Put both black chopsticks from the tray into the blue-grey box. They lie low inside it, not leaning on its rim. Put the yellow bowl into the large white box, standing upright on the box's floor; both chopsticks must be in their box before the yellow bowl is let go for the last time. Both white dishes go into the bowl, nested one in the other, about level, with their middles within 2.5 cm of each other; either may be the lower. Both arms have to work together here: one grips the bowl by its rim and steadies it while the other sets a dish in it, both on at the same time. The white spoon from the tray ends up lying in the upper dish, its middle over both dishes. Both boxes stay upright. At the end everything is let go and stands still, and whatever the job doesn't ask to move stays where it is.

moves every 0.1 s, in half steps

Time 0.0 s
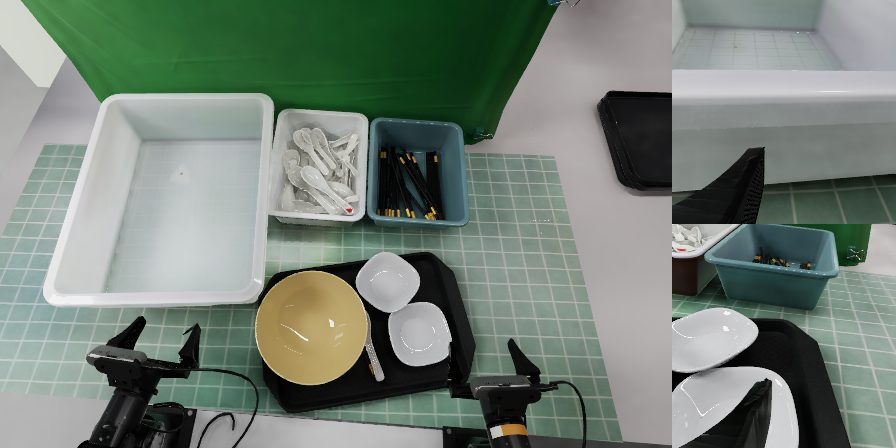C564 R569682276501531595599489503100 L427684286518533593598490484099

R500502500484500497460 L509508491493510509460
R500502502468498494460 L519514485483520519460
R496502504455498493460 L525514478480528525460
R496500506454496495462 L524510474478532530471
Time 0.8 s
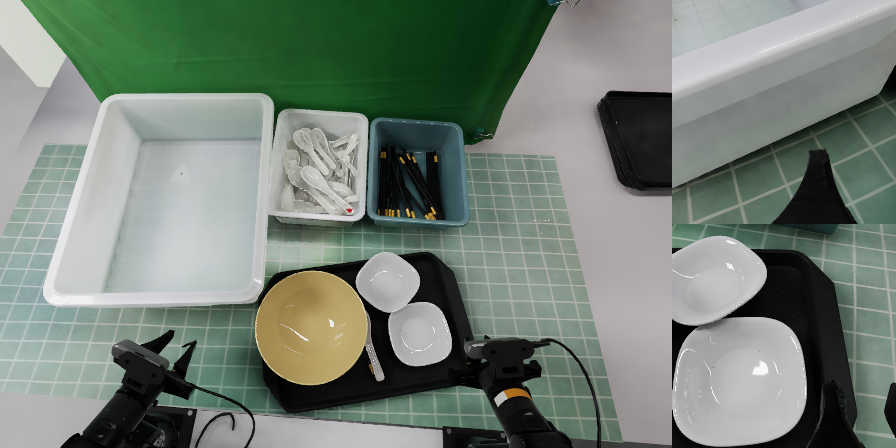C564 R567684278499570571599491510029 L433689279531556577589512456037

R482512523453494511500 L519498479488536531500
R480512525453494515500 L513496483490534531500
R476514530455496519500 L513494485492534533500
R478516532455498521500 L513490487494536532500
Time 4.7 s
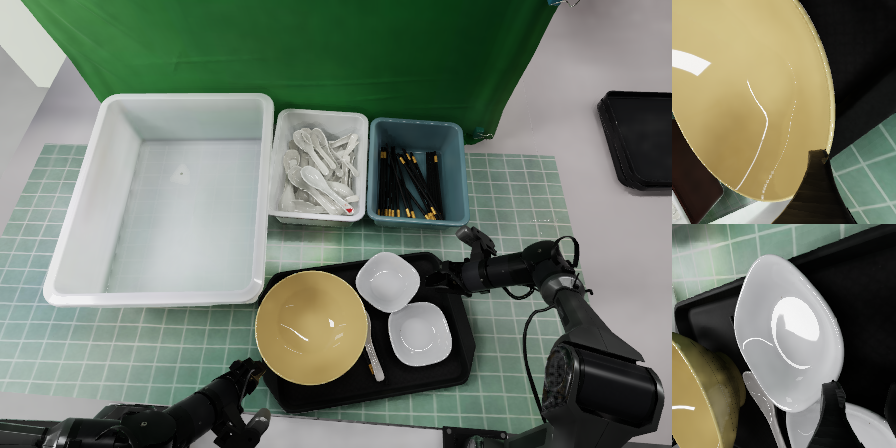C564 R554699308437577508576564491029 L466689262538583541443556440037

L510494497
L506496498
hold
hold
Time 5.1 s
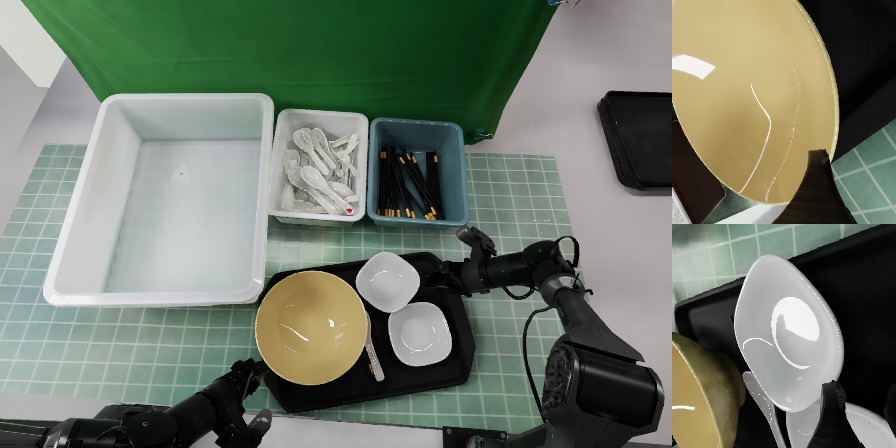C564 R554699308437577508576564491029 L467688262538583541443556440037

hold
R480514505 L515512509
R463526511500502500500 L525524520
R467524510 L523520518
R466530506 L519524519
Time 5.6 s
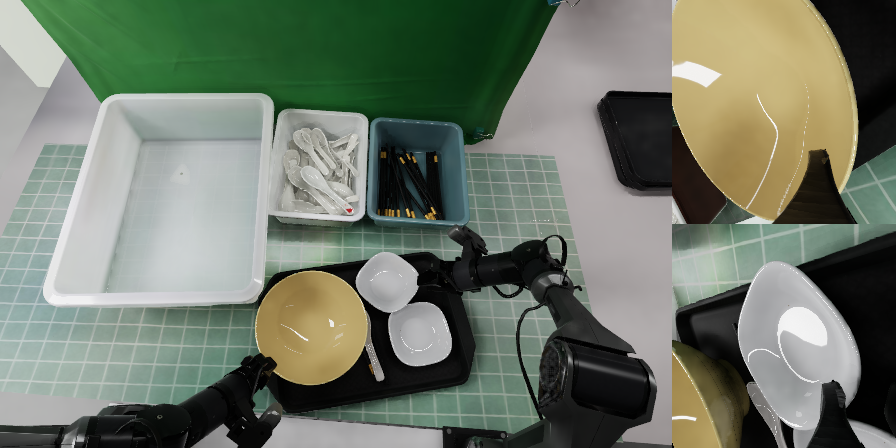C564 R549701310436577508576564490029 L471690264539582541444557439037

R468534502 L513528519
R470536502 L511530517
R476530502 L505526514
R486518499 L503526510
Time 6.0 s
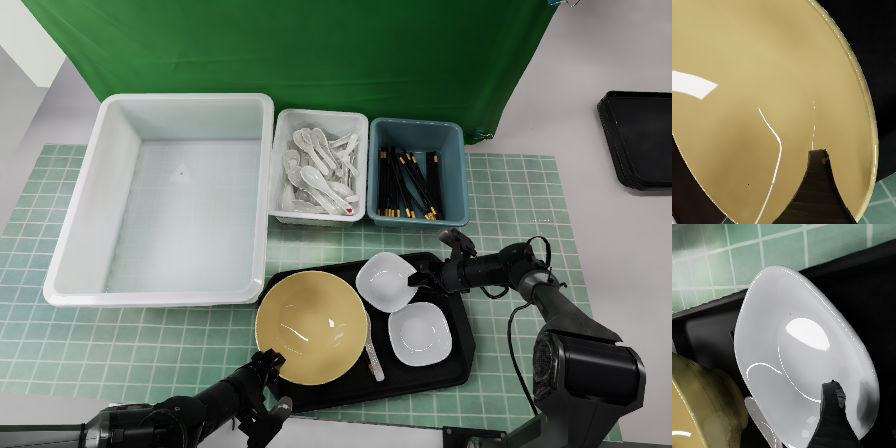C564 R546705311436577509576564490029 L474694267539583541443556440037

R494512498 L501524510
R496508496 L499524508
R498508496 L499524508
R498508496 L497524508
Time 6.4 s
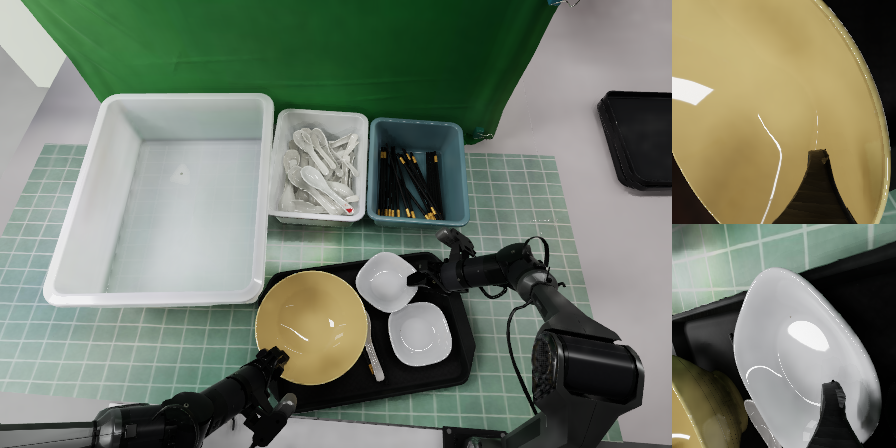C564 R545706311436577509576564490029 L475697268539583541443556440037

R498508496 L497522508
R498508496 L496520506
R498506496 L494516504
R496506496 L492512503
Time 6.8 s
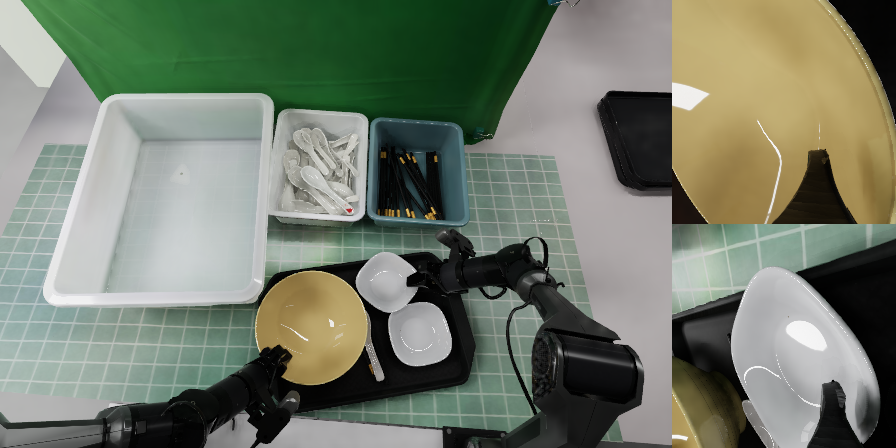C564 R545706311437577509576564490029 L476699269539583541443556441037

R498504496 L490510501
L488508501
L488508501
L488510501
L488508501
L488508501
L488508501
L488508501
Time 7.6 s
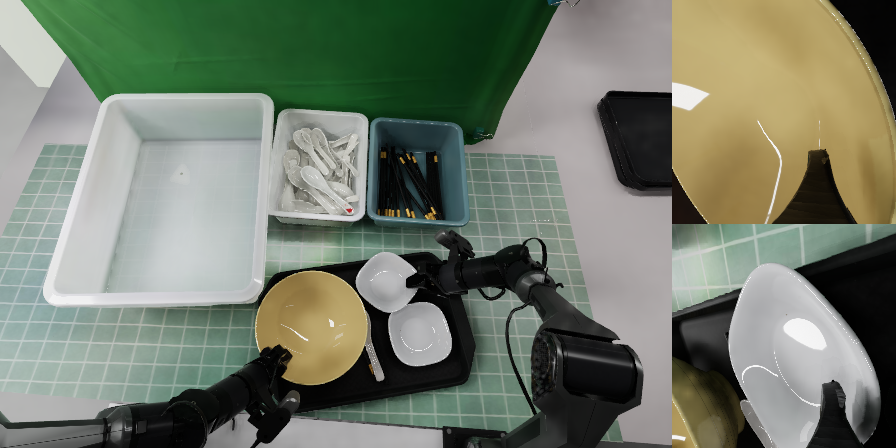C564 R545707310437577509576564490029 L476699269539583541443556440037

L488508501
L488508501
L488508501
L488508501
L490506501
L494504500
hold
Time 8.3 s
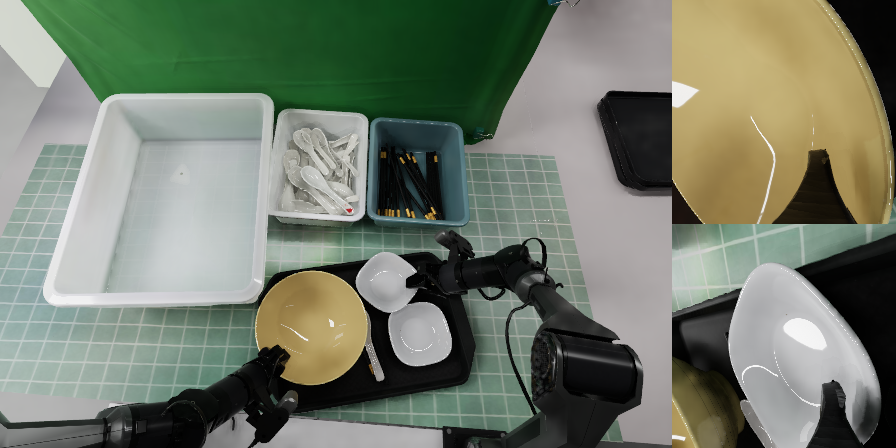C564 R545707310437577509576564490029 L475700269538583541442556441037

hold
hold
R500498500500500500472 L498500500498500500464
R500498500502500500472 L498500500500500500464
R500498500500500500487 L500500500500500500479
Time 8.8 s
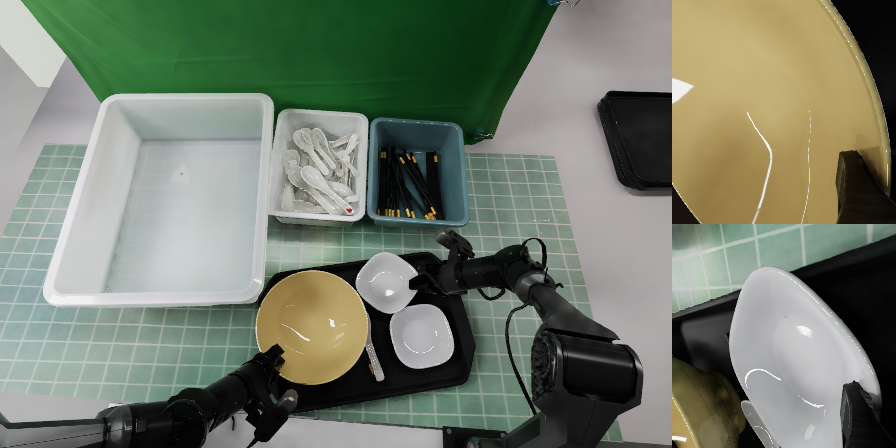C564 R545707310437577509576564490006 L475700269537583541442555440006

R500500500500500500495
R500500500500500500495
R500500500500500498495
R500470506502504498495
R501440514502508498495
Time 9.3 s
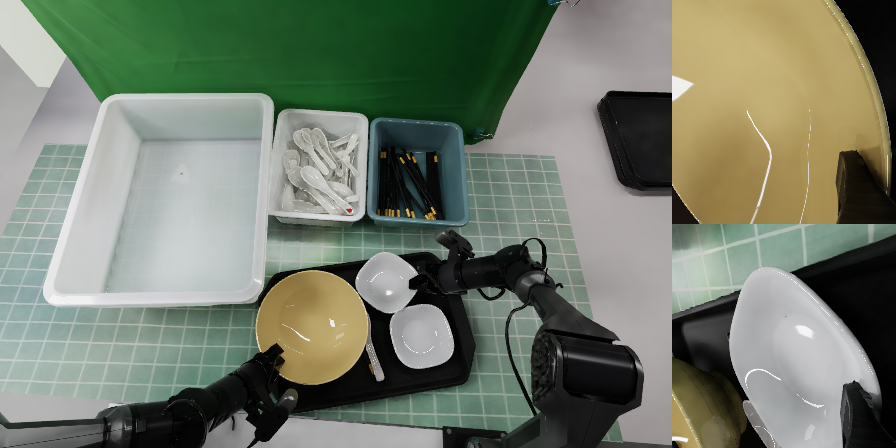C564 R545705311437577510576563489006 L475700269537583541443555439006

R503416520504510496495
R501432514502506498495
R497430512502510498495
R493424515502514498495
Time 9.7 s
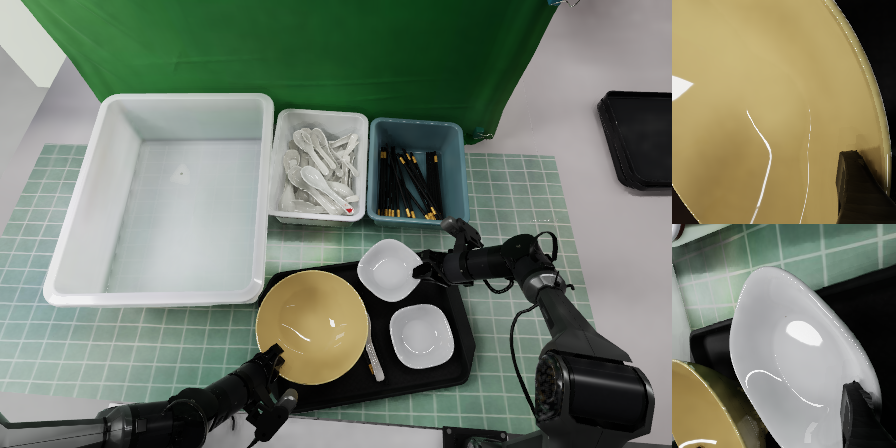C564 R545695314440578515577562484006 L475700269537583541443555439006

R491410521504518498495
R495430516504512498495
R482432507504514500495
R470428502504516500495
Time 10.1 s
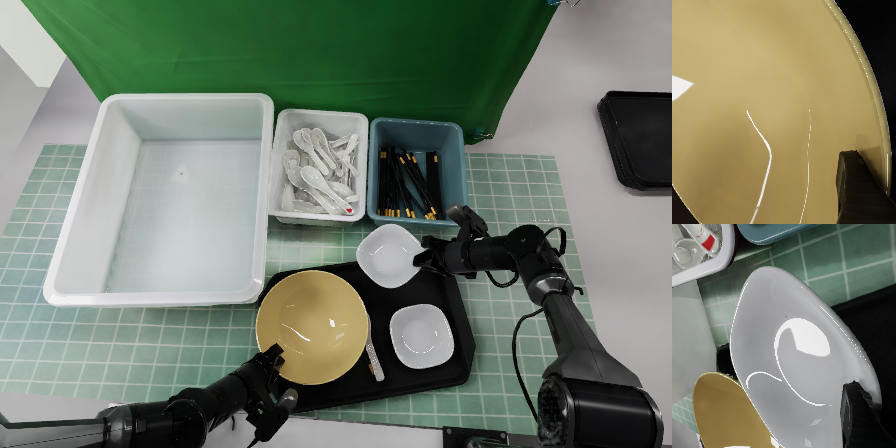C564 R543685316442579521576561479006 L475700269537583541443555439006

R464420502504518500495
R452442495504514500495
R439468482502510500495
R428486475500506498495
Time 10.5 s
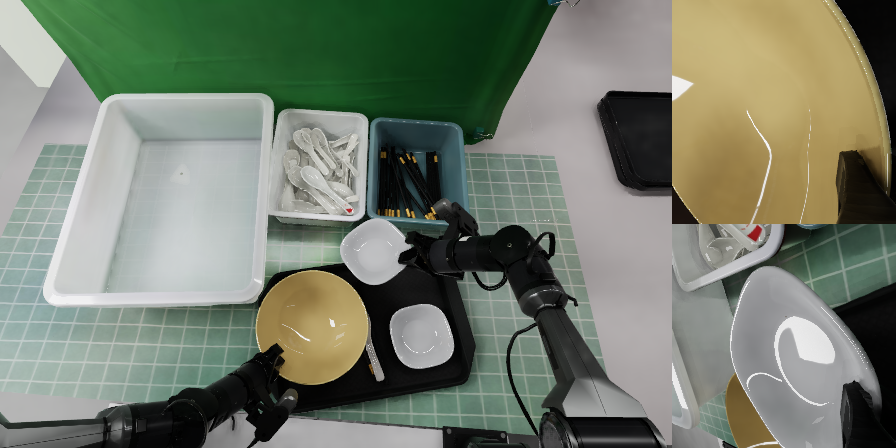C564 R533678314443579524575561475006 L475700269537583541443555439006

R427496465
R431500461500504500495
R433502458500502500495
R458498475
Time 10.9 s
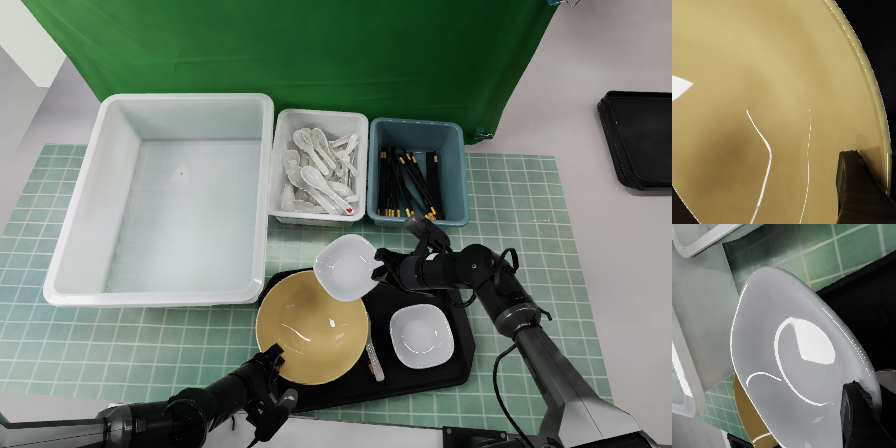C564 R521679306443580521575560474006 L475700269537583541443555439006

R460498473
R456498465502504502495
R445502456
R462498469
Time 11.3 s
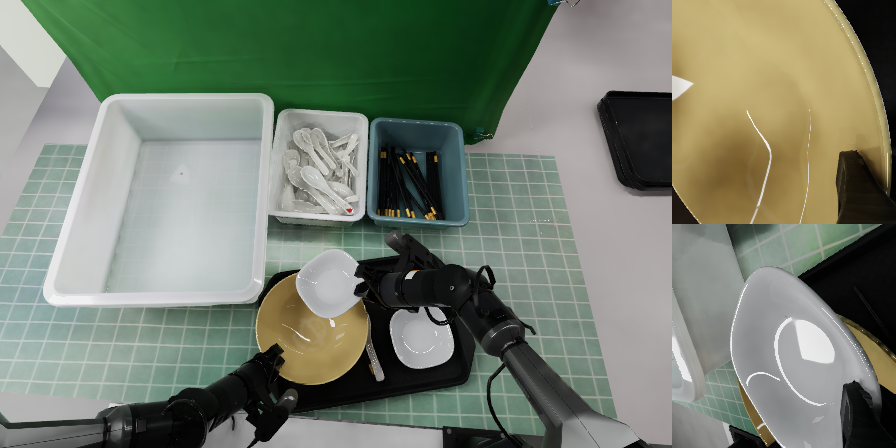C564 R513681298443580520575560473006 L475700269537583541443555439006

R468504468504502504495
R467512460504500504495
R465518454504500506495
R470510466502502506495
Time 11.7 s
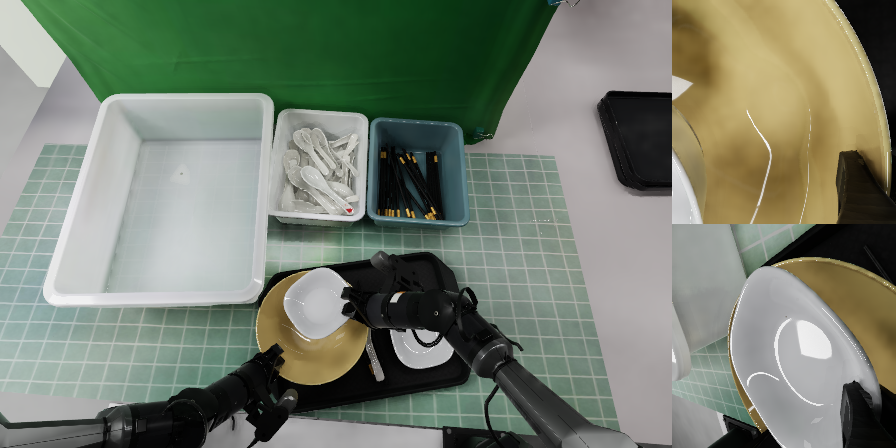C564 R507685290443580519576560474006 L475700269537583541443555439006

R482510477504504504495
R491512485504504504495
R495514484504506502495
R497512486504504502495
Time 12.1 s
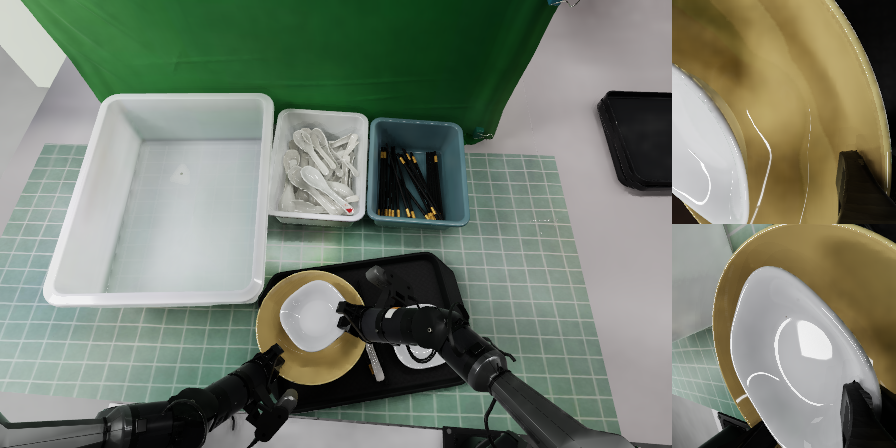C564 R506690286443580519575560473006 L475700269537583541443555439006

R497506490506504502495
R498502494506502504495
R496500496506502504495
R496500498506502502495
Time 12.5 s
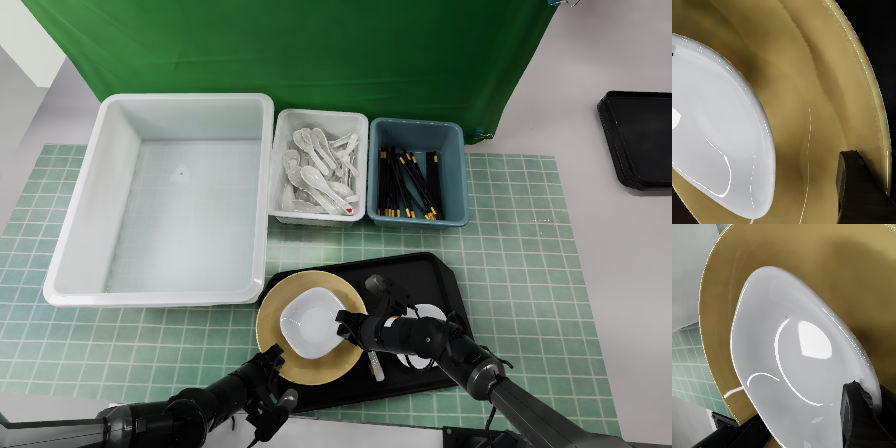C564 R506692283443580520575560473006 L475700269537583541443555439006

R496500498
R498498498
R498494500
R498490504
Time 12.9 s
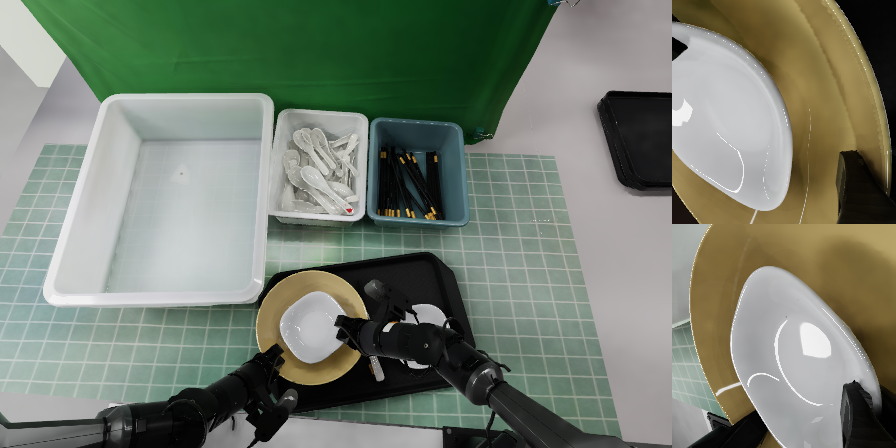C564 R506694282443580520575560473006 L475700269537583541443555439005

R498488506
R499488508
R499488508
R499488508
R499490508
R498490506
R498488506
R499488508
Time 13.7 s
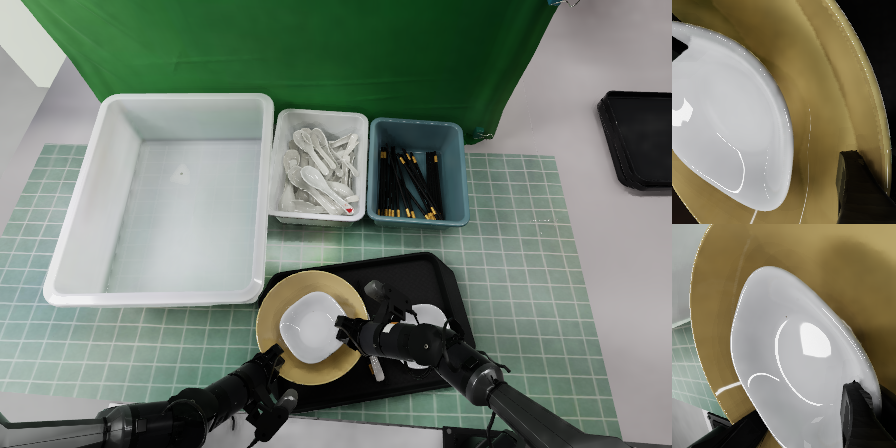C564 R505694282443580520575560473006 L475700269537583541443555439005

R499488508
R499488508
R499488508
R499488508
R499490508
R498492506
R498494504
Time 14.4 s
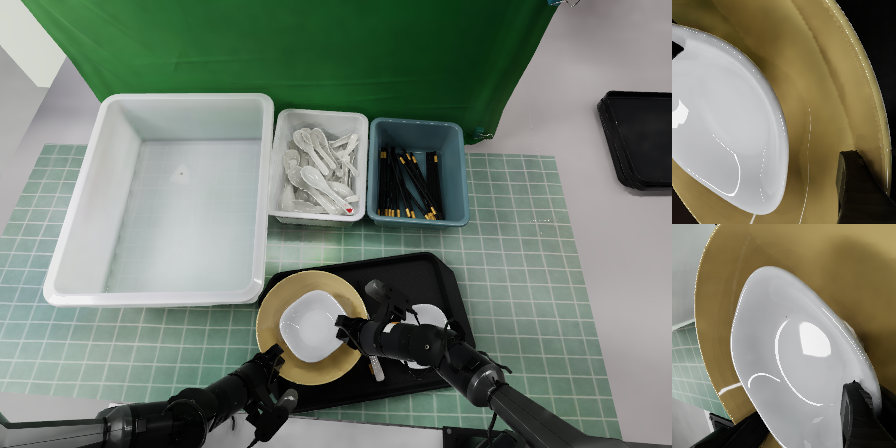C564 R505693282443579521575561474006 L475700269537583541443555439005

R498494504
R498494504
R498496504
R498496504
R498496504
R498496504
R498496504
R498496504
R492504503
R488512503
R486518503
R492520501
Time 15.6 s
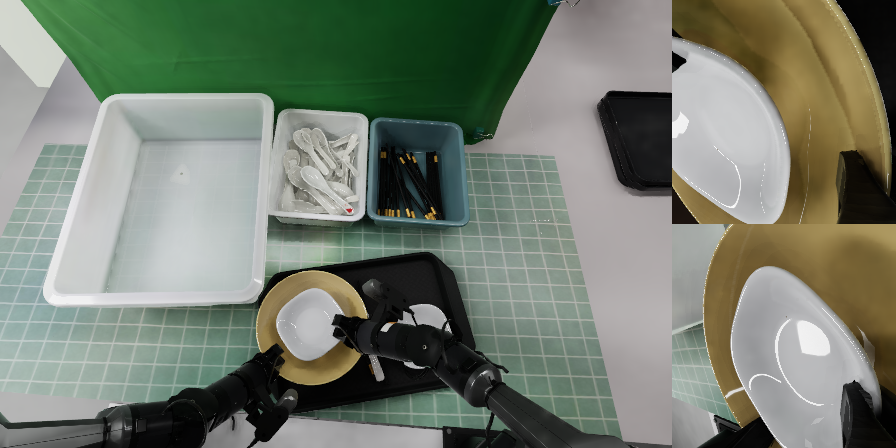C564 R504693283442578523574563475006 L475700269537583541443555439005

R494522498
R494522498
R492526499
R492526499
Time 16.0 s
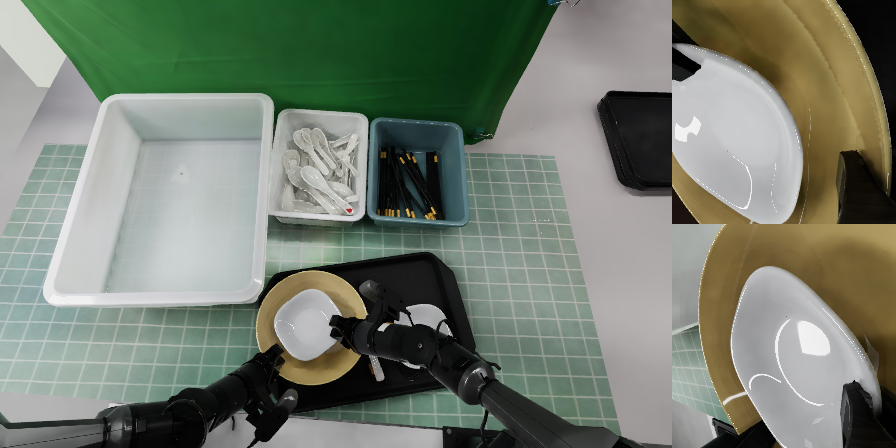C564 R502695283442578523574563475006 L475700269537583541443555439005

R494524496
R496518496
R498516496
R500514496
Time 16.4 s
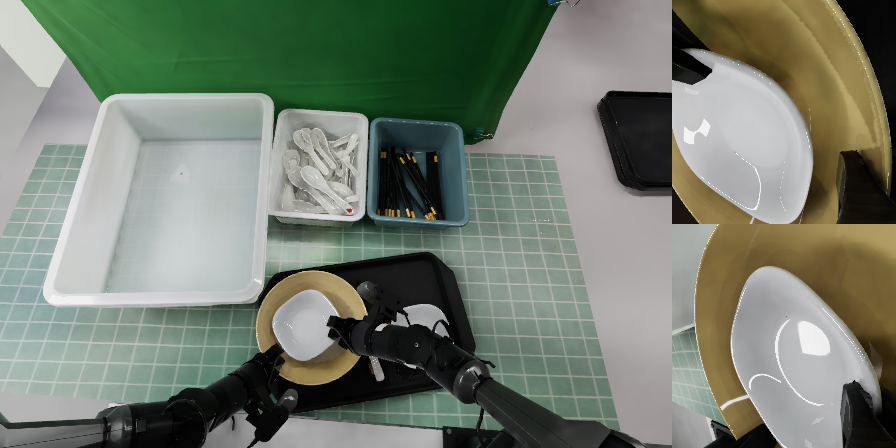C564 R501697283442578524574563475006 L475700269537583541443555439005

R502512496
R502512496
R502512496
R502512496
R502512496
R502512496
R502510498
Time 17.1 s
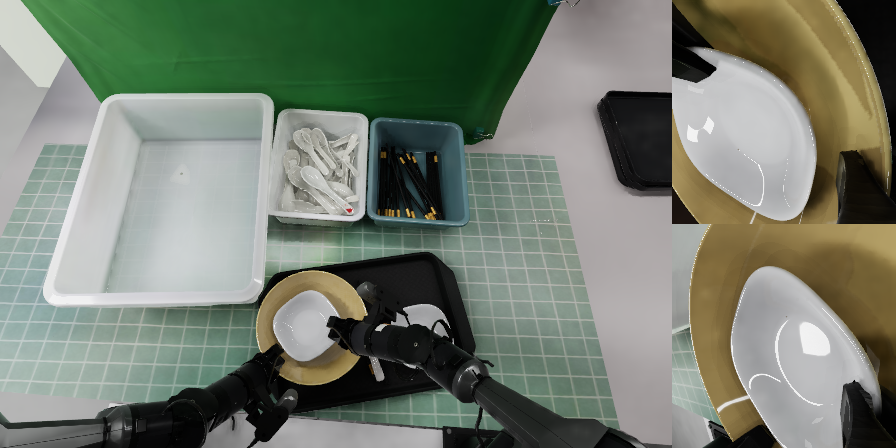C564 R502697283442578523574562474006 L475700269537583541443555439005

R500506498
hold
hold
hold
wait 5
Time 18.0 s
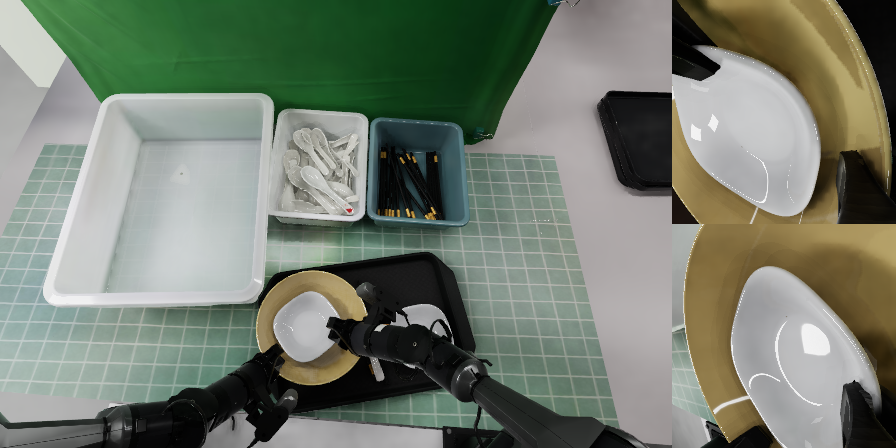C564 R502698283443579523574562474006 L475700269537583541443555439005

R500500500502500500515
R500500500502500500515
R500500500502500500511
hold
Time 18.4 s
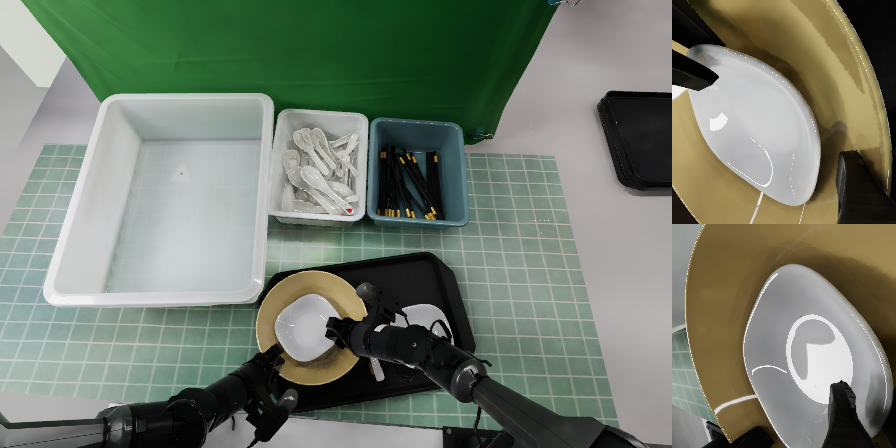C564 R501698283442578523574562474020 L475700269537583541443555439005

hold
hold
hold
R512472497
R522444493500498502500
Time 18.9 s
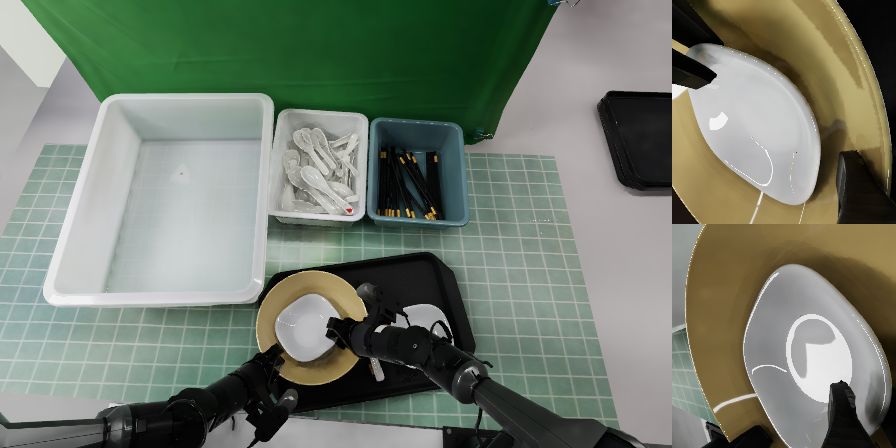C564 R502697282443579523574562474020 L475700269537583541443555439005

R528414504498500500500
R529396518
R551430519498504494500
R577474511497506492500
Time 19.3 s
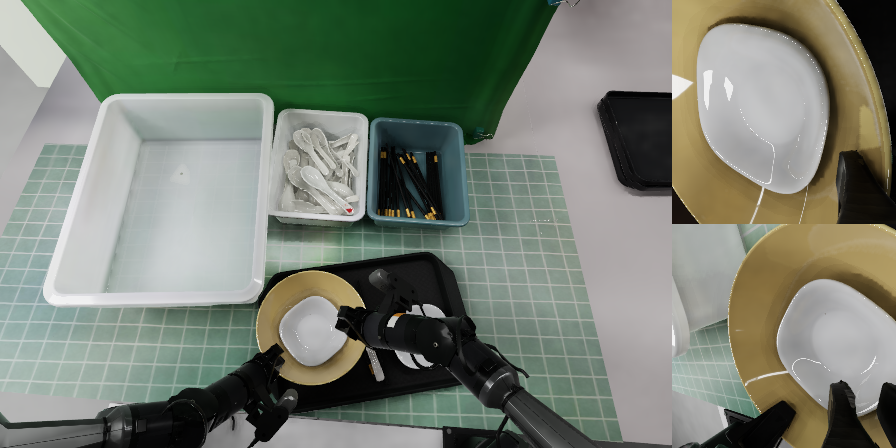C564 R508684284443579523575561474020 L475700269537583541443555439005

R586504502495506492500
R586520490498504494500
R583526478498504496500
R578526475
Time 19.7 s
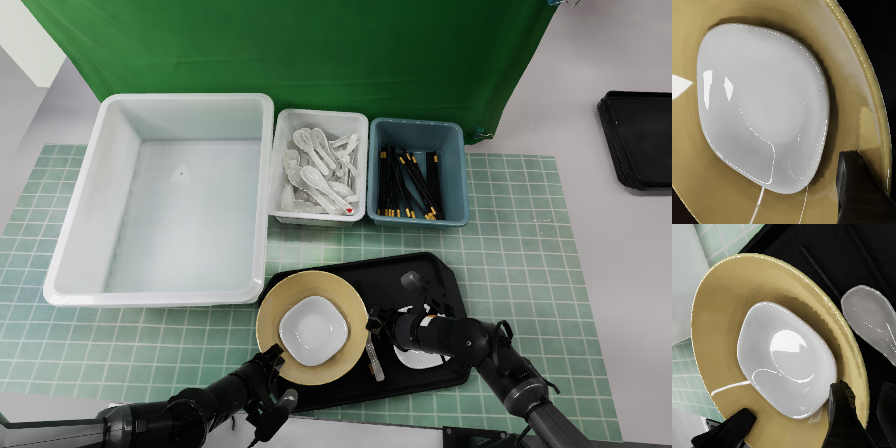C564 R522687284447581524576558470020 L475700269537583541443555439005

R576526469498504502500
R572526463500506504500
R566526461500506506500
R568528465502506504500
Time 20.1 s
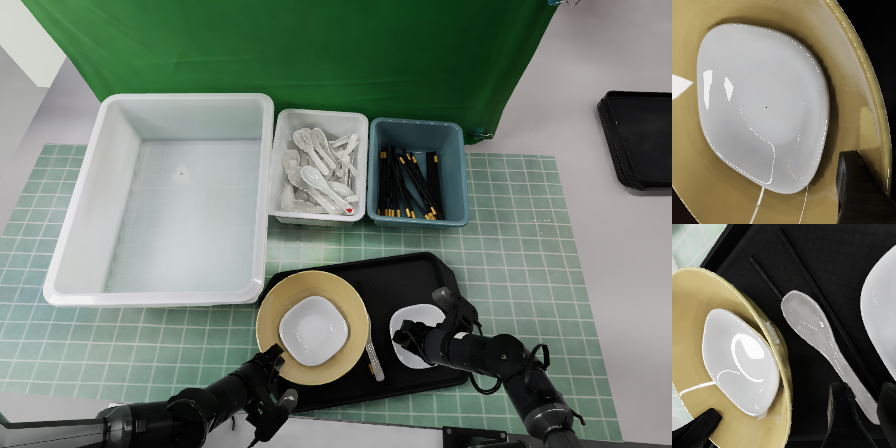C564 R535693279447581527573559466020 L475700269537583541443555439005

R570528473502506502500
R557524478502506502500
R559522482502504500500
R565522486500506500500
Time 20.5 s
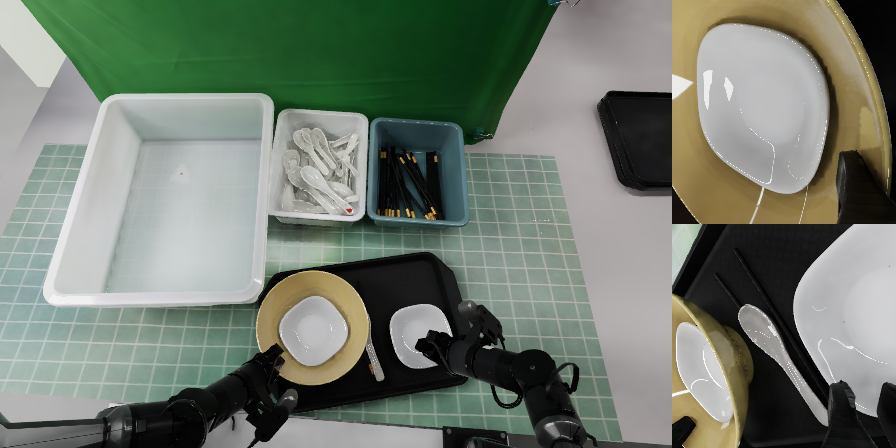C564 R546697276449580531571560463020 L475700269537583541443555439005

R557516488
R553516482498504502500
R548518475496502504500
R542516473494502504500
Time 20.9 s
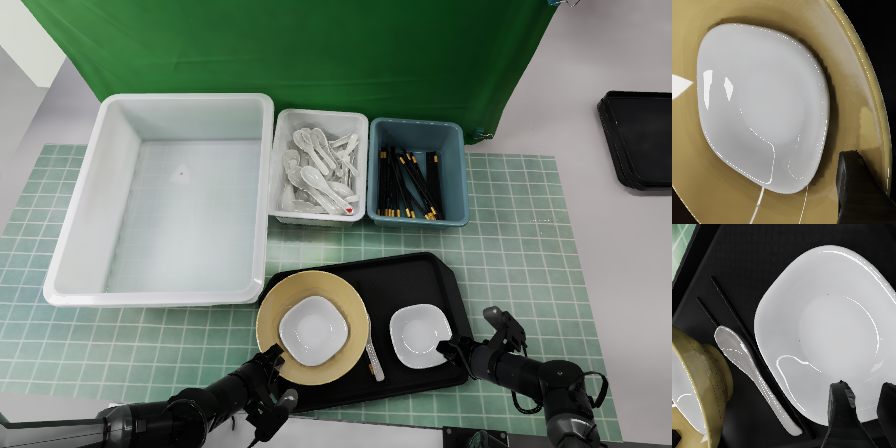C564 R557699275451580535570560460020 L475700269537583541443555439005

R529512478496500504500
R521508479496500506500
R517506479499500508500
R513504479499500508500
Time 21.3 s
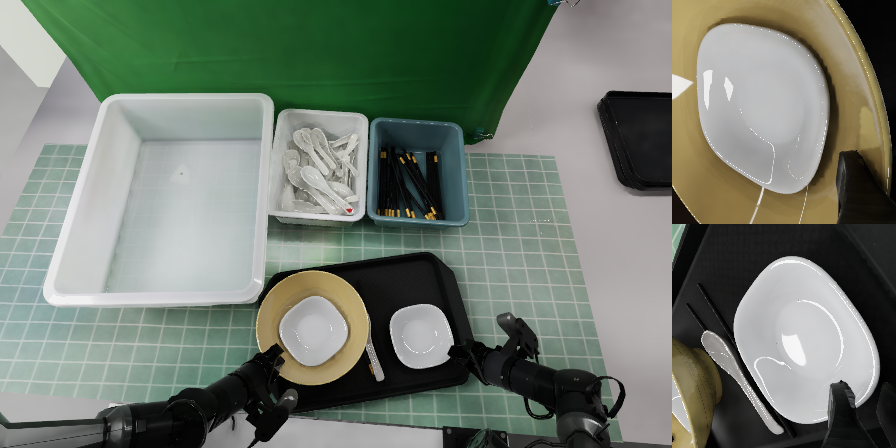C564 R562700273451580536568560459020 L475700269537583541443555439005

R511502479499500508500
R509502481499500508500
R507502481499500508500
R505502484499500508500
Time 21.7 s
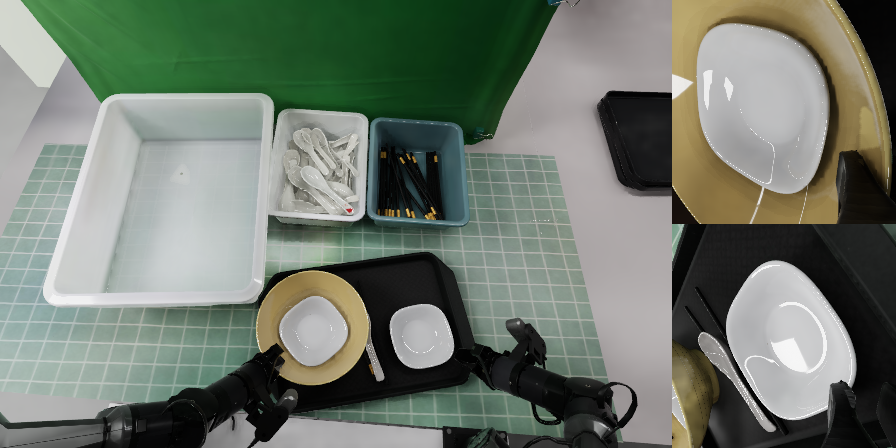C564 R565701272451579538567562459020 L475700269537583541443555439005

R501502484499500508500
R497502486498498506500
R493500488498498506500
R491500491496498506500
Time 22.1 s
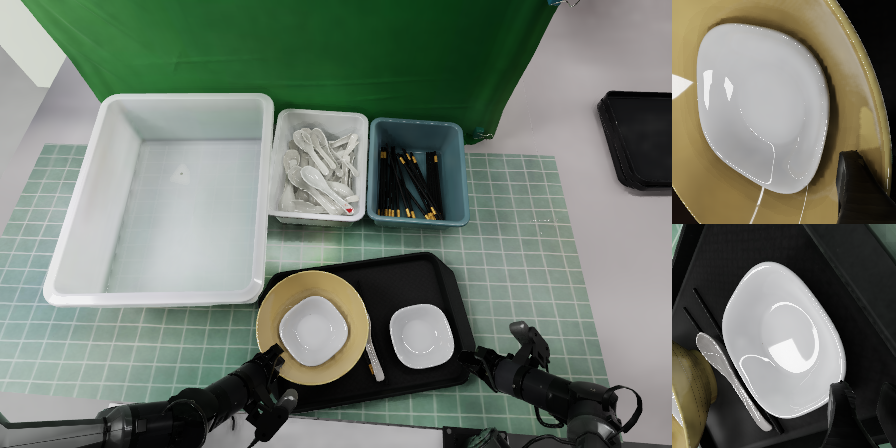C564 R566701271451578539567562459020 L475700269537583541443555439005

R489500493496498506500
R489500493496498506500
R491498493496498506500
R491498493496498506500
R491498493496498506500
R491498493496498506500
R491498493496498506500
R491498493496498506500
R494498494
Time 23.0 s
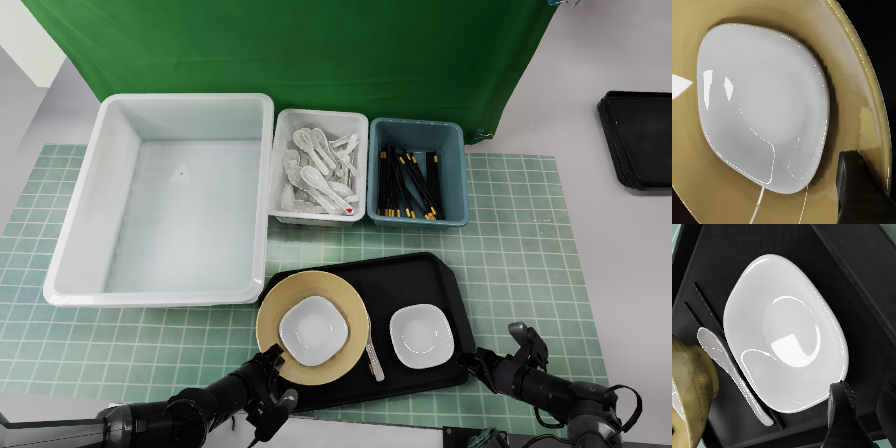C564 R565701270449578537566563459020 L475700269537583541443555439005

R496500496
hold
hold
hold
R492514507500502502510
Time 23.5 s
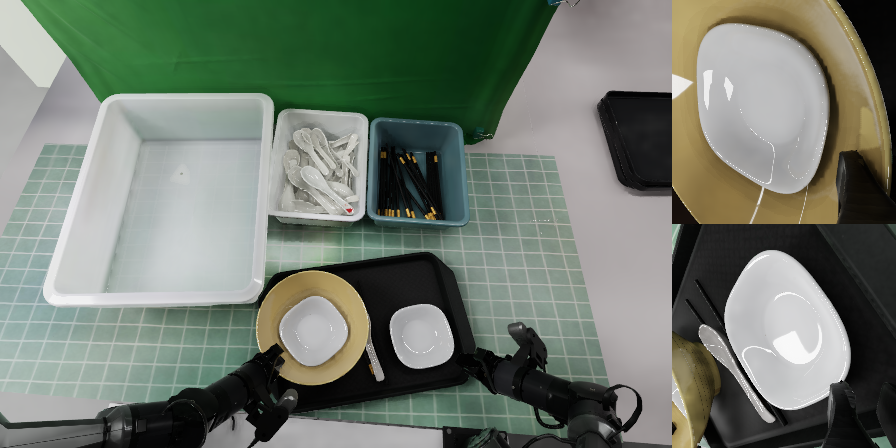C564 R564701270448577536565563458023 L475700269537583541443555439005

R487524511500502502510
R485530515502502498505
R491522515
R493520513
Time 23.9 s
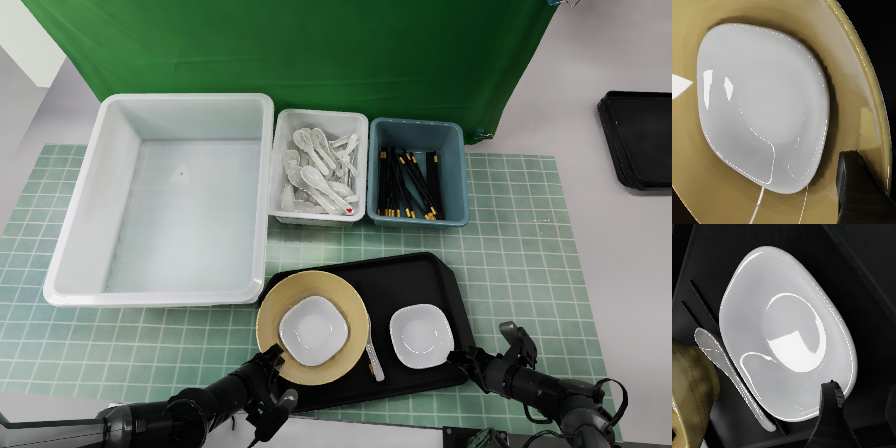C564 R562705271447577536564564457030 L475700269537583541443555439005

R495518512
R495518510
R495518510
R495518510
